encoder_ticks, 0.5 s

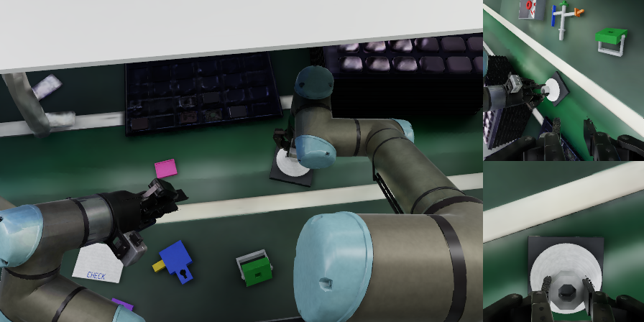R joints 83 -73 113 -130 -90 12, 534 -195 70, 0 0 -100, 32 95 0, 37. L joints 59 -124 141 -150 -110 -68, 348 103 296, 36 -61 -71, -35 61 -71, 29. Camera 72 2 1024, 43 -5 -90, -11 -99 0
2987,1217,3332,571,1019,2188,37,2719,641,3653,347,794,1276,29

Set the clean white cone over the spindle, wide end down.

2987,1227,3333,565,1018,2189,27,2719,641,3653,347,794,1276,29
